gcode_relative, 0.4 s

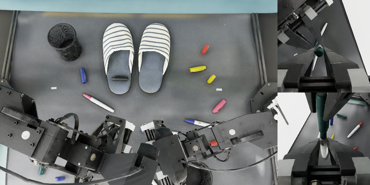R -166 -3 221, -30 84 -45, 94 34 0, 10. L -168 5 289, -16 -44 -88, -94 34 0, 12. Camera -159 -21 784, 28 1 -96, 2 -100 -1

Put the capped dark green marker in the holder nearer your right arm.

T1 G91 G1 X-0.4 Y-0.2 Z-0.2 A0.0 B0.0 C0.0 S0.0
T2 G91 G1 X-1.0 Y-1.0 Z-16.8 A0.0 B0.0 C0.0 S0.0
